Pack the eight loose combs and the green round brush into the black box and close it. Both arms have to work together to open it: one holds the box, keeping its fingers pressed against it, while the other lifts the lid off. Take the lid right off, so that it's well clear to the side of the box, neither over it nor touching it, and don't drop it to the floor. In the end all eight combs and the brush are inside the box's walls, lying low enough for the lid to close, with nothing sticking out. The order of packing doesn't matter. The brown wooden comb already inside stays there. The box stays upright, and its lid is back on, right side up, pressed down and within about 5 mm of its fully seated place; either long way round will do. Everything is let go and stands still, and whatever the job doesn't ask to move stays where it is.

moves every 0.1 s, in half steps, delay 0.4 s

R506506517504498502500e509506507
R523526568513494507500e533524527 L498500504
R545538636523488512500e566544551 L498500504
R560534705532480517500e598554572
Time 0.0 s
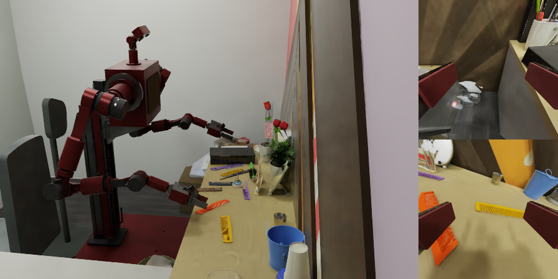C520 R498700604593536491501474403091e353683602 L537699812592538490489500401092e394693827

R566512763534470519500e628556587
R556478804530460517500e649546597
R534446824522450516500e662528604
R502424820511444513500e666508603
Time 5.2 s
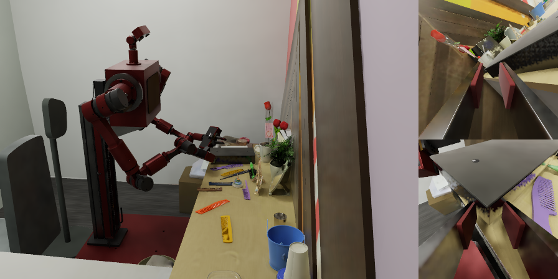C520 R506713749556557560573501431033e417693647 L524702797569487429455569444020e399685859

L486502485516522476500
L488504485514522478500
L495502492509514487500
L493500493507512487500
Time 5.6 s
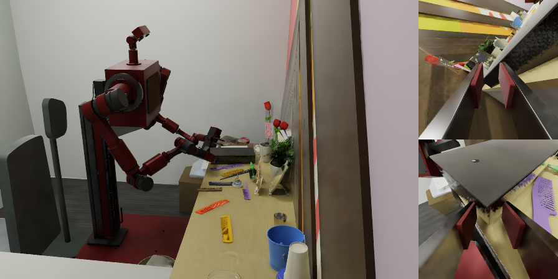C520 R506713749556557560573501431033e417693647 L521703793553485417461583460020e410684865

L489502489510514483500
L493502491510514485500
L493502491509514487500
L493502491509512487500
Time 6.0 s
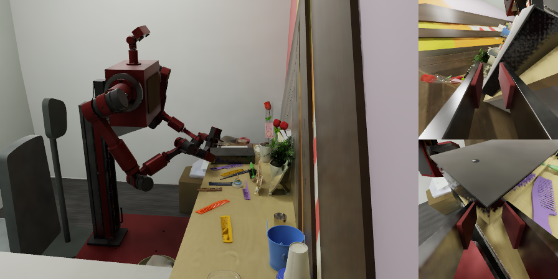C520 R506713749556557560573501431033e417693647 L519703791539486409469591473020e419683868

L493502493507512487500
L493502495507510489500
L495500494507508491500
L495502494505508491500
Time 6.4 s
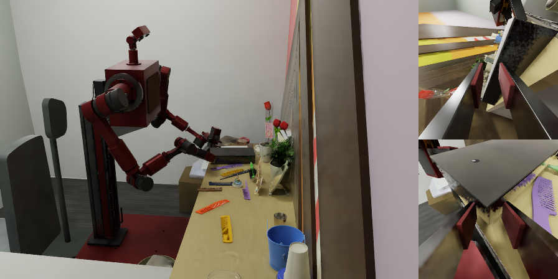C520 R506713749556557560573501431033e417693647 L517704788528489405477596482020e425682870

L495502494505508491500
L495502494505508491500
L496502496505508491500
L496500496505506493500
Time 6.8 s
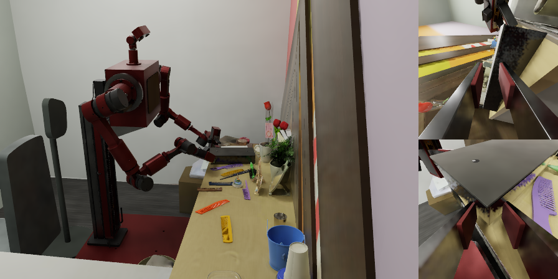C520 R506713749556557560573501431033e417693647 L515704787520492402484598489020e429681871

hold
L498502496502504496500
L498502496503506494500
L498500496505508491500
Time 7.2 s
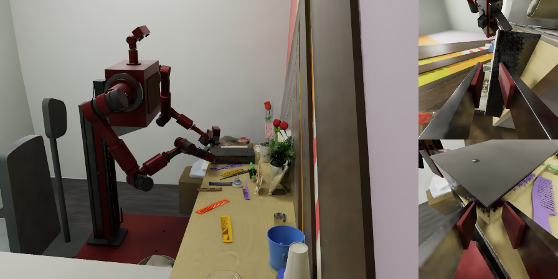C520 R506713749556557560573501431033e417693647 L514705786514495401489599493020e433680872

L496502496505508491500
L495502494505506493500
L495502494505506493500
L498500496503506494500
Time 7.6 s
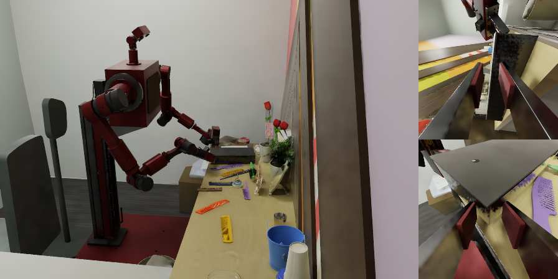C520 R506713749556557560573501431033e417693647 L514705785510497401493600496020e435679873

hold
hold
hold
hold
